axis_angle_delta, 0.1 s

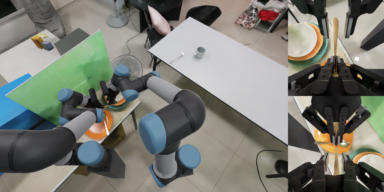R 340 219 279, -18 38 -91, 92 40 -1, 28. L 319 273 238, 19 -46 -87, -92 -39 0, 6. Camera -143 -17 1229, 49 1 -87, 3 -100 1

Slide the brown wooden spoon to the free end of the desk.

right position: 0.2 -0.1 0.4; rotation: 0.37 -0.90 -0.20 0.4; gripper: 2.8
left position: 0.0 0.0 0.0; rotation: -0.63 0.39 -0.67 0.1; gripper: 0.0
